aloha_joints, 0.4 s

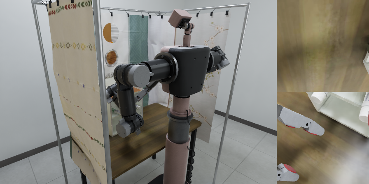R joints -42 98 35 -109 27 95 45, 346 84 293, 44 54 -72, 56 -79 -25, 106. L joints -83 -93 -99 130 -24 -114 88, 294 158 104, 16 -37 -92, 99 1 17, 106. Camera -596 848 805, 72 -60 -34, -64 -77 0
[-1.445, -1.620, -1.732, 2.263, -0.415, -1.989, 1.538, 1.00, -0.726, 1.706, 0.613, -1.900, 0.467, 1.658, 0.784, 1.00]

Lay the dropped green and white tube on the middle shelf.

done
